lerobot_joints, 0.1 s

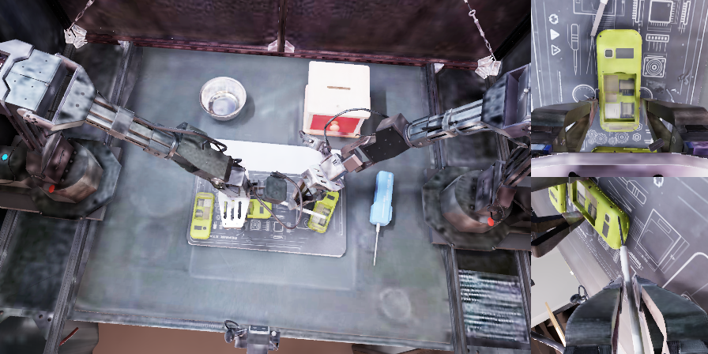R joints -13 10 49 109 36 -50, -33 -56 48, -41 69 -60, 26 -54 -80, 7. L joints -4 16 22 1 45 -11, -41 71 25, 0 -13 -99, -100 -5 0, 46. Camera -293 4 865, 37 1 -93, 7 -100 2
{"right_j1.pos": -12.6, "right_j2.pos": 9.6, "right_j3.pos": 48.5, "right_j4.pos": 109.4, "right_j5.pos": 35.7, "right_j6.pos": -49.8, "right_grip.pos": 11, "left_j1.pos": -4.4, "left_j2.pos": 16.4, "left_j3.pos": 22.0, "left_j4.pos": 1.5, "left_j5.pos": 44.5, "left_j6.pos": -11.0, "left_grip.pos": 72}

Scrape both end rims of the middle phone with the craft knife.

{"right_j1.pos": -13.7, "right_j2.pos": 8.0, "right_j3.pos": 49.6, "right_j4.pos": 109.8, "right_j5.pos": 35.6, "right_j6.pos": -49.9, "right_grip.pos": 0, "left_j1.pos": -4.4, "left_j2.pos": 16.4, "left_j3.pos": 22.0, "left_j4.pos": 1.5, "left_j5.pos": 44.5, "left_j6.pos": -11.0, "left_grip.pos": 2}
